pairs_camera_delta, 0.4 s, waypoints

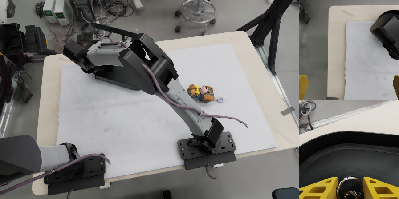R -182 -173 842, 17 -29 94, 98 19 -12, 26. L -339 -136 500, -9 -2 100, 98 -15 9, 94. Camera 696, 0 -45 -89

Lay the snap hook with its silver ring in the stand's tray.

R: position x=+1 y=+0 z=-1 rotation rx=-0.1 ry=+0.0 rz=-0.1 grip=-9 | L: position x=+0 y=+0 z=+0 rotation rx=+0.0 ry=+0.0 rz=+0.0
